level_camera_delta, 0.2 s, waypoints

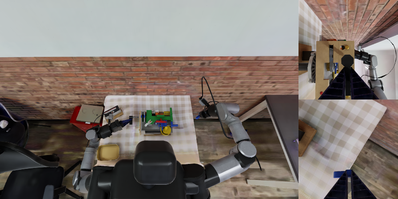R 393 1096 425, -30 91 29, 82 9 56, 8. L -136 1060 363, 87 1 49, 0 -100 2, 10. Camera 1296, 0 89 45, 100 0 0

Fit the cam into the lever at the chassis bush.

R500500500500500500492 L504498500500500500493
